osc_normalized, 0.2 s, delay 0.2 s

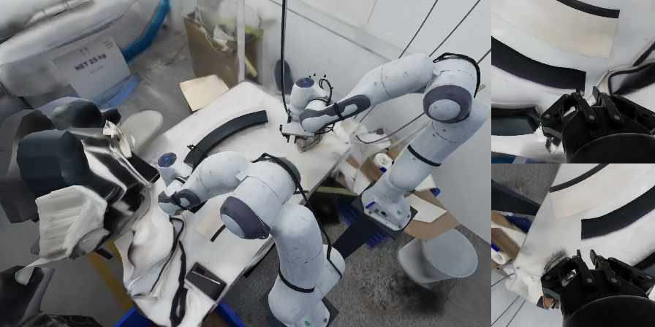R 458 -173 161, -1 0 -100, 78 63 -1, 27. L 573 379 69, -1 -2 -100, -32 95 -2, 35. Camera 17 525 1139, 42 -38 -83, -67 -74 0

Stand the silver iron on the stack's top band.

[0.029, -0.183, 0.012, -0.001, -0.003, -0.082, -0.32, -0.001, -0.003, 0.001, 0.001, -0.003, 0.000, 0.20]
